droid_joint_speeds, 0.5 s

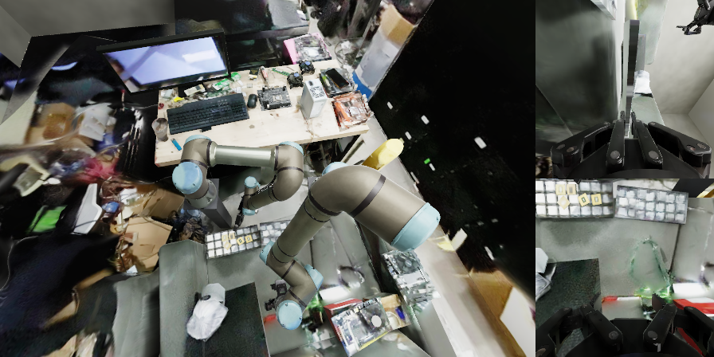R joints 229 -61 118 -147 -90 -50, -476 -69 -60, 0 -1 -100, 16 -99 1, 88. L joints -5 1 118 -121 -163 -91, -133 172 -286, -93 38 0, 0 0 100, 11. Camera -338 11 971, 39 -3 -92, -3 -100 2

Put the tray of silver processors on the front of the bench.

[0.00, 0.00, 0.00, 0.00, 0.00, 0.00, 0.00, -0.01, 0.07, -0.06, -0.01, -0.01, 0.00, 1.00]
